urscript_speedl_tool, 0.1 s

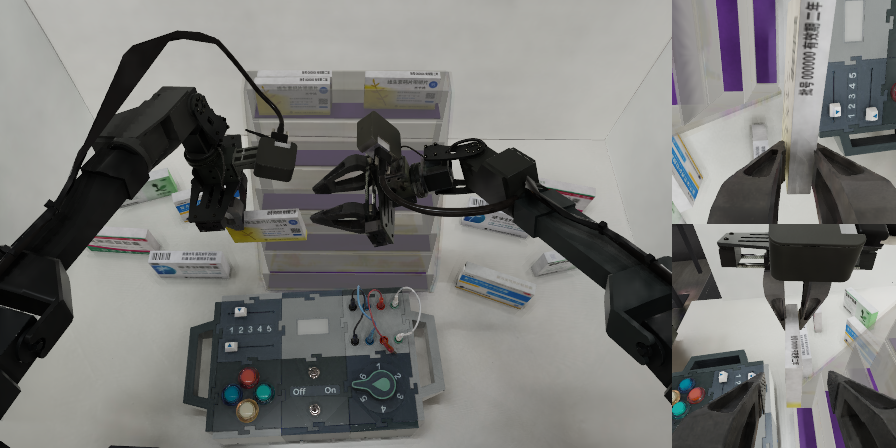R -23 573 359, -92 39 0, 4 9 100, 42. L -146 621 362, 16 98 -13, -6 -12 -99, 12. Camera 862, 0 87 50, 100 0 0

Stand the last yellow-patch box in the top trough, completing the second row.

speedl(in_tool([0.000, 0.000, 0.000, 0.00, 0.00, 0.00]), a=5) # right
rq_move(89) # right
speedl(in_tool([0.004, 0.003, -0.004, 0.00, 0.00, 0.00]), a=5) # left
rq_move(228) # left
